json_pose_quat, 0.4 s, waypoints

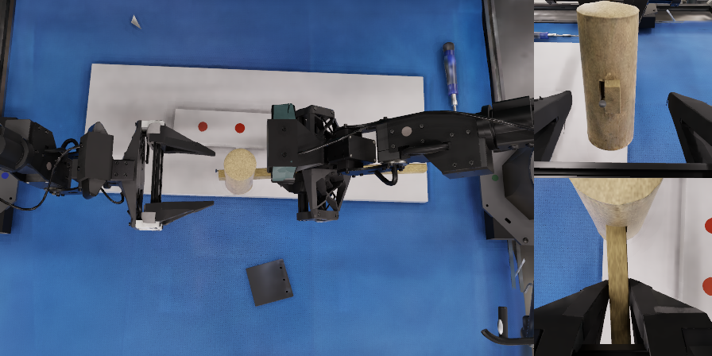R -9 -41 109, 0 55 -83, 100 2 2, 10. L -20 66 125, 0 -100 -4, -100 0 -1, 65. Camera -159 3 794, 21 -3 -98, 1 -100 4
{"right": {"position": [-0.009, -0.041, 0.109], "rotation": [0.200, -0.668, -0.686, -0.207], "gripper": 0.010}, "left": {"position": [-0.020, 0.066, 0.125], "rotation": [0.489, 0.508, -0.513, 0.490], "gripper": 0.065}}

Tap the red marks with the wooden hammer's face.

{"right": {"position": [0.068, -0.005, 0.109], "rotation": [0.206, -0.679, -0.673, -0.210], "gripper": 0.000}, "left": {"position": [-0.021, 0.086, 0.122], "rotation": [0.489, 0.511, -0.517, 0.484], "gripper": 0.066}}
